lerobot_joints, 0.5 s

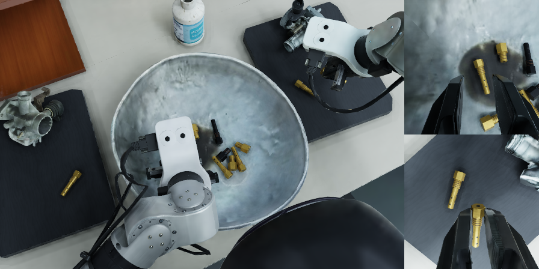R joints -78 -80 77 12 50 41 40, 337 -264 68, 36 16 -92, 73 -66 17, 11. L joints -48 23 -45 -20 -95 40 84, 303 9 55, 70 -12 -71, -18 -98 -1, 24. Camera 83 60 690, 34 -14 -93, -38 -93 0
{"right_j1.pos": -78.4, "right_j2.pos": -79.8, "right_j3.pos": 76.7, "right_j4.pos": 11.8, "right_j5.pos": 49.9, "right_j6.pos": 40.5, "right_j7.pos": 39.9, "right_grip.pos": 14, "left_j1.pos": -48.1, "left_j2.pos": 23.0, "left_j3.pos": -44.6, "left_j4.pos": -19.7, "left_j5.pos": -94.5, "left_j6.pos": 39.8, "left_j7.pos": 83.9, "left_grip.pos": 30}

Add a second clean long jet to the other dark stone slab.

{"right_j1.pos": -78.0, "right_j2.pos": -79.6, "right_j3.pos": 76.8, "right_j4.pos": 12.0, "right_j5.pos": 49.2, "right_j6.pos": 40.5, "right_j7.pos": 39.8, "right_grip.pos": 0, "left_j1.pos": -48.0, "left_j2.pos": 22.7, "left_j3.pos": -45.1, "left_j4.pos": -19.6, "left_j5.pos": -94.3, "left_j6.pos": 39.7, "left_j7.pos": 83.6, "left_grip.pos": 31}
